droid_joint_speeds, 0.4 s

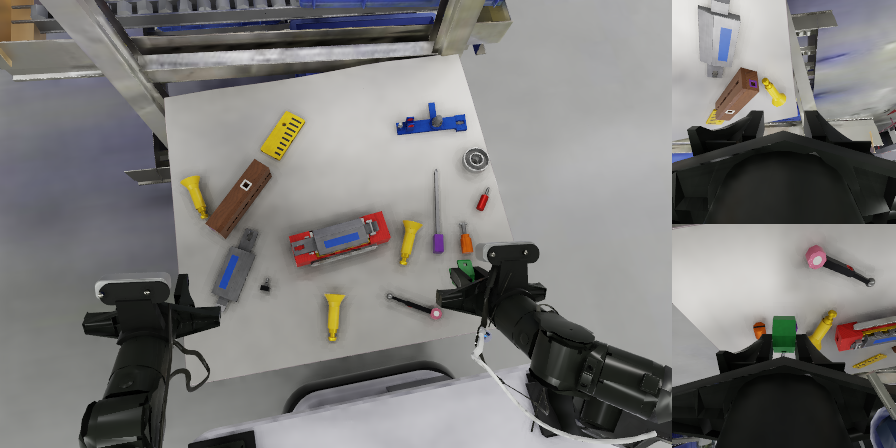R joints 51 69 -38 -35 44 83, 226 -146 75, 56 7 -83, 10 98 15, 24. L joints -2 56 -39 6 30 5, 287 301 144, 73 2 -68, 12 98 16, 37. Camera 161 84 750, 27 -6 -96, -19 -98 1

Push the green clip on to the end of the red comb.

[-0.33, 0.16, -0.34, 0.78, 0.02, -0.30, 1.00, -0.27, 0.24, 0.11, 0.08, -0.68, 0.26, 0.58]
